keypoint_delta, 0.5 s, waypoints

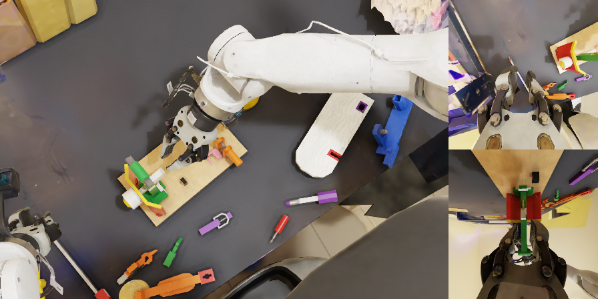R -99 878 220, -53 71 -47, 65 -1 -76, 24. L -311 824 101, -12 87 48, 97 0 24, 15. Camera 1001, 0 96 27, 100 0 0

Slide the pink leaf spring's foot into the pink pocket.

R503495504495500504501500497 L500500500504500501496500499
